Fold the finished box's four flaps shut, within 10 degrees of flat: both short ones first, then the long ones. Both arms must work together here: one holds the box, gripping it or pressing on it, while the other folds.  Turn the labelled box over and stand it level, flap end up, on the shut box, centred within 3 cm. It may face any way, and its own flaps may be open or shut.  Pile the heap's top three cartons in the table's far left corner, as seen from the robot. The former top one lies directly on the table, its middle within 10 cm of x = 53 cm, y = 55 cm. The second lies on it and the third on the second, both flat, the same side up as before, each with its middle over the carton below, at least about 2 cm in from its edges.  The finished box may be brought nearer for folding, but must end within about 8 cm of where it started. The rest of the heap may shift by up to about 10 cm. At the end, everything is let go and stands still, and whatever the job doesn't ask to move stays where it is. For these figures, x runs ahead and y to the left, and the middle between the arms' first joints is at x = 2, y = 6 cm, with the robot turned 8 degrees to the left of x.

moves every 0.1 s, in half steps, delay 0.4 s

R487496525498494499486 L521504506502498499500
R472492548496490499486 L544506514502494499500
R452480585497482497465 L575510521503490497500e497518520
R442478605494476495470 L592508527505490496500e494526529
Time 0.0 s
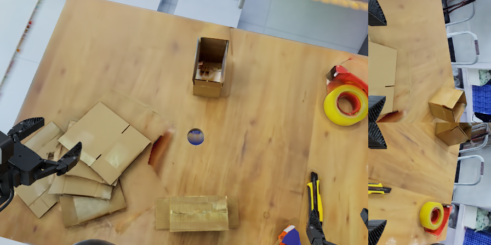C574 R588689260498559581600498503105e565614138 L431687304543557570585500448106e400622180

R432470622494472495460 L612514527505492496500
R431468631494472495465 L620514533505488496500
R427470634494470495460 L625516536505486494500e537558547
R428472636494470495461 L625516536505486494500e534556557
R433480633494472495460 L627518533505490494500
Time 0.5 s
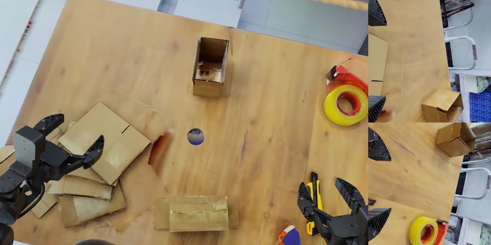C574 R577687278488565575598497518066e576622151 L447690310536554576590502456106e403628184

R431482633494472495472 L627516533507488494500
R431490633493472496486 L623516534507486496500e570550559
R432492635493472496500 L625516534505488496500e566544568
R431498631492472494500 L625516536505490496500
R432502629492472494500 L625514536505488496500
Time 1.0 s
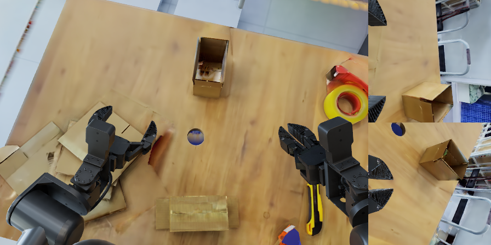C574 R559684308472572564591497542000e590634189 L476695319526549583595502469106e417641196

R434504622492474494500 L614516533505488496500e561526586
R441506618492476494500 L603514532505490496500e540522605
R453504593493480496500 L583510525504494501500
R468502574494486495500 L569506521504496501500
R487502539497494497500 L539502511e514502548
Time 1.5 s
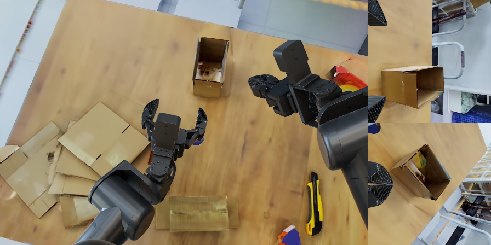C574 R541686339461577549578499563000e588631228 L504699328516545588598500482106e435650211

R496498516 L514500504
hold
hold
hold
hold
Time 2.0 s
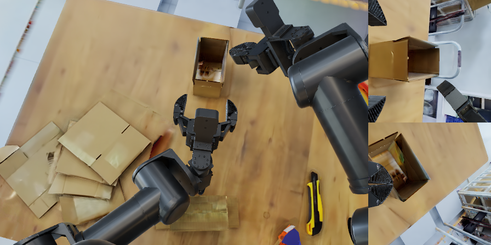C574 R534686354457580542570501571000e579623249 L517700332512543590599500487106e442652227

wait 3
L502518514
L504536526
L503548539
L503550545e516494566
L509540550
L508528556
L510516541502500499460
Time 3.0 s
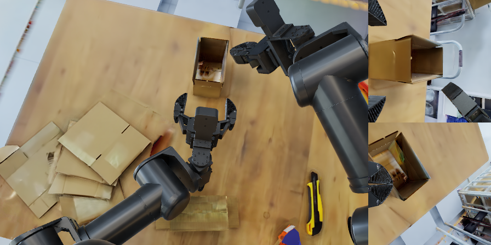C574 R534686354457580542570501571000e579623249 L517708337512543589599499487106e444651234

L507506525502502501460
L507504508501502502464
L506500505500500500478e495494525
L503498495499510498486e461498524
L497496488501524502486
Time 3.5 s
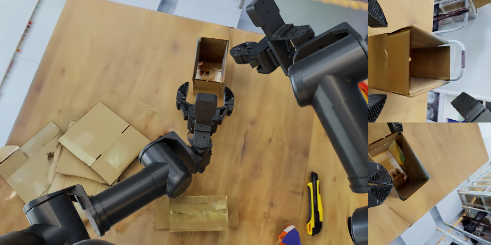C574 R534686354457580542570500571000e579623249 L518714346512542590599500487088e446650246

L490494480501532502486
L492492473500536500490
L489494470500538500490
L489496470500540500490
L487498470500542500490
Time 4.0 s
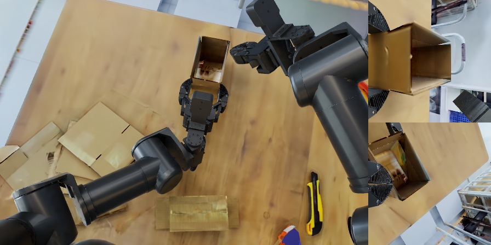C574 R533686354457580542570500571000e579623249 L517714345524543587596500474080e437649250

L485502471500542500490
L486502473500540500490
L487502477502538499490
L489500483502530499490
L489504484500524500490
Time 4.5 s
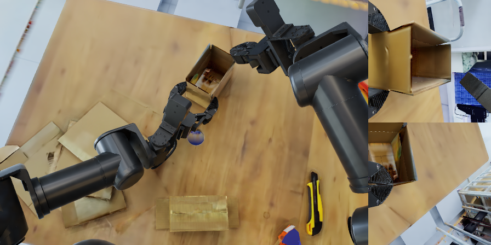C574 R533686354457580542570500571000e579623249 L514714337556543571578500438080e416645253

L495502491500514500490
hold
hold
hold
R501530504
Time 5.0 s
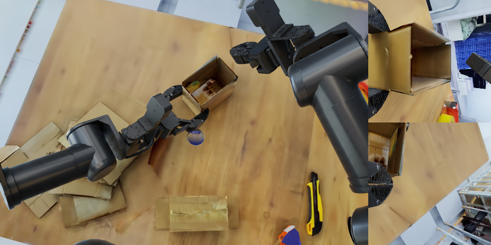C574 R533686354457580542570500571000e579623249 L512714333570542558564500423080e408642256

R502560508498500499500
R494566493
R483546484
R467526474
R456518463
R454518466
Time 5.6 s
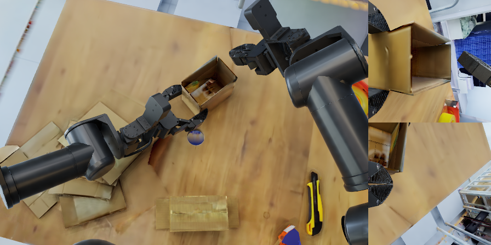C574 R533695355458581541570501571000e576625248 L512714333570542558563500423080e408641256

R465526473
R480526483
R488520489
R492512494
R494508493
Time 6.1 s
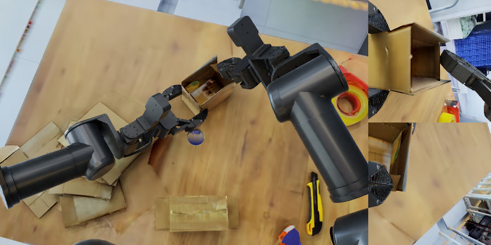C574 R525700349458581541570501571000e574629246 L512714333570542557563500423080e408641256

R488480487e516494497
R479454479e522492496
R459434468
R439430456
R422446440
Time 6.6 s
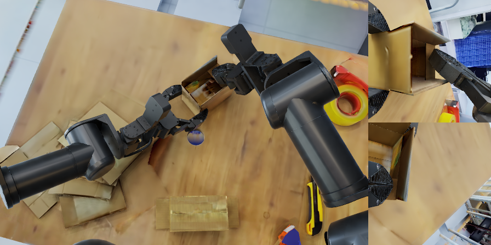C574 R522702346458581540571502571000e573631244 L512714333570542557563500423080e408641256

R416460435
R420486436
R429500444
R456530463
R476548482
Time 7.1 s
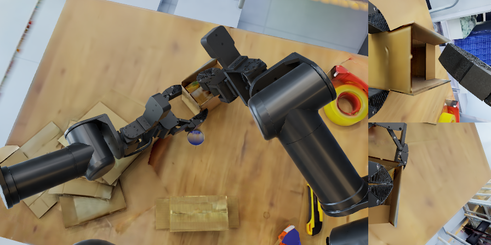C574 R508688334459581541571500571000e573633241 L512714333570542557563500423080e408641256

R506552498e515498494
R519540507e523490501
R544524529
R548516534
R547520532
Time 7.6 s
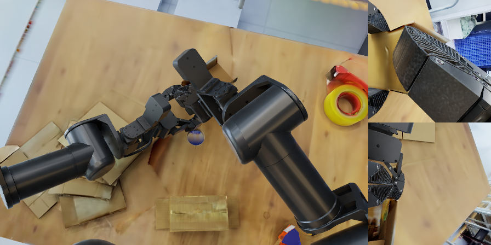C574 R498695328457581541570501571000e569638237 L512714333570542557563500423080e408641256

R537528525
R522528512
R516524506
R509512503
R511506503
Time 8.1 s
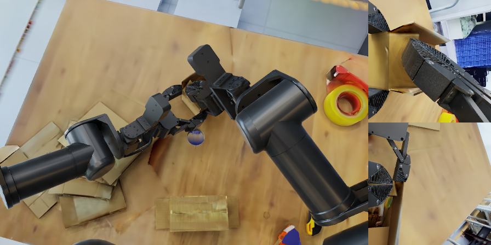C574 R506700334457581541570501571000e572635239 L512714333570542557563500423080e408641256

R514474506
R517446508
R522424510
R531420505
R525452505
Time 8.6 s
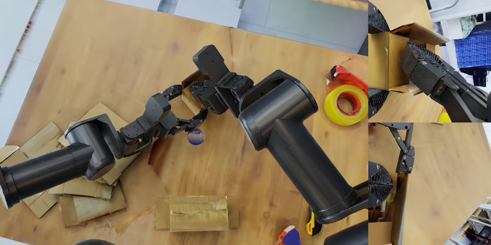C574 R509702335458581540570501571000e573634240 L512714333570542557563500423080e408641256

R510480505
hold
hold
hold
hold
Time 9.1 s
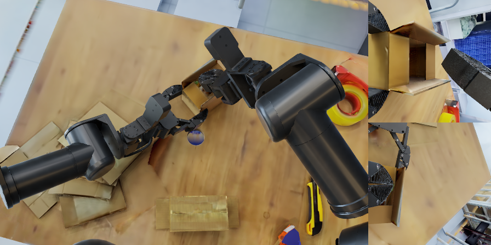C574 R513688337458581541570501571000e578631241 L512714333570542557563500423080e408641256

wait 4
R530496481502500501500
R561494459
R580508447
R574514447
R547540461
R521558479
R489554505
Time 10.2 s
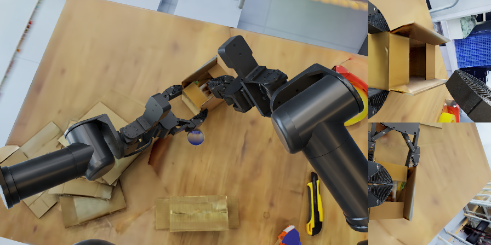C574 R525688328457580542570500571000e585631234 L512714333570542557563500423080e408641256

R477542528
R458518548
R457510552
R464510546
R473518535
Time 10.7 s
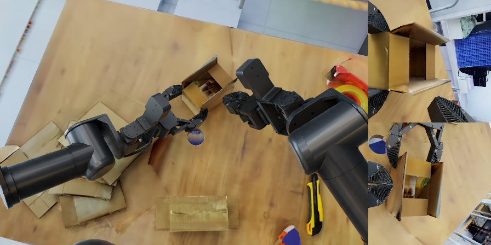C574 R526699329457580542570501571000e586632230 L512714333570542557563500423080e408641256

R485520519
R491516511
R494508508
R495506506
R495476504
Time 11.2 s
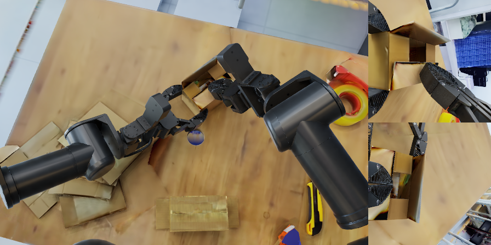C574 R520702337457580542570501571000e579633237 L512714333570542557563500423080e408641256

R493446506
R478422530
R469420549
R448446563
R445474575
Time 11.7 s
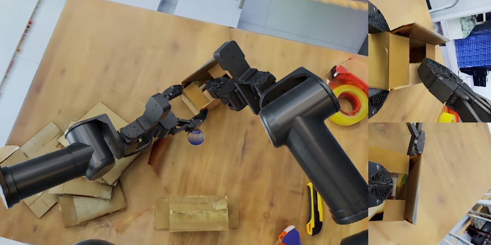C574 R518699337457581541570501571000e576631241 L512714333570542557563500423080e408641256

R456510557
R472530538
R495550510
R504552493
R522540470
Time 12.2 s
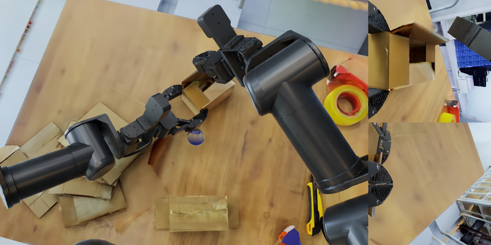C574 R507689353457580542570500571000e569627251 L512714333570542557563500423080e408641256

R535526456
R536522458e548512465
R527526463e539508470
R518526476
R508524485
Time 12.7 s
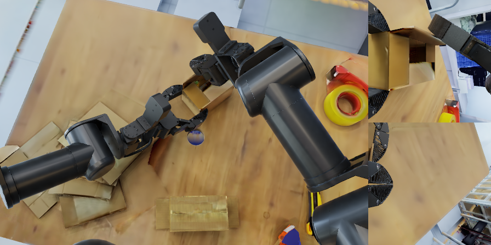C574 R510698349457580542570500571000e568628250 L512714333570542557563500423080e408641256

R504512493
R508508493
R511480488
R516456483
R519438472
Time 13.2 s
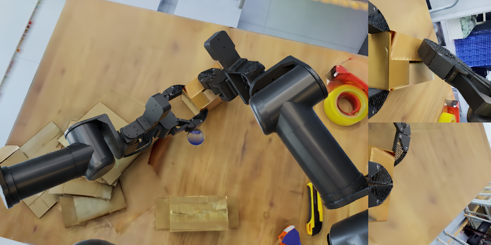C574 R514702344457580542570501571000e575630244 L512714333570542557563500423080e408641256

R525438457
R516466470
R504488493
hold
hold
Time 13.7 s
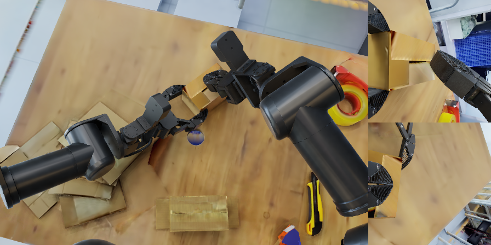C574 R519692336457580541570501571000e580630241 L512714333570542557563500423080e408641256

hold
R499496484502494499514 L499498498500500500526
R498494465500488500511 L497498497500500500526
R500494444499484498528 L489484491500500500522
R499490434499482498521 L481470491502500499511
R496488418499478498539 L466450477501500498500
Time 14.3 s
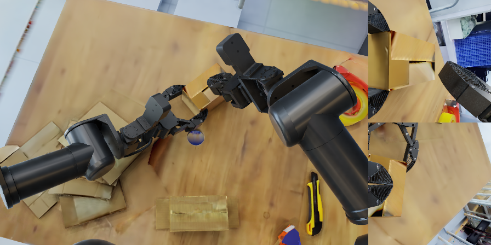C574 R519691335457580541569500572001e584629238 L512715333570543557563500423082e406641256

R498486409499474498530 L456438465501500496500
R496488403499472496540 L459430460495504485500
R498488402499472496534 L468430457488508474500
R497490399499472498540 L475432457482512461500
R499496400499474498537 L481434456478516454500
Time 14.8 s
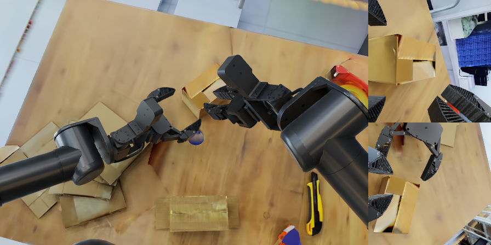C574 R519688317451581533556500583046e594626230 L504708327570543557563499422106e398637253

R499502398497472497526 L479438458476514453500
R497502399497472497514 L478440461476514453500e483494470
R497506399499472496505e528478454 L479440458477514451500e490502467
R499508398499472498500e525480451 L476440461475514451500
R496514395498474499500 L480440460476514453500
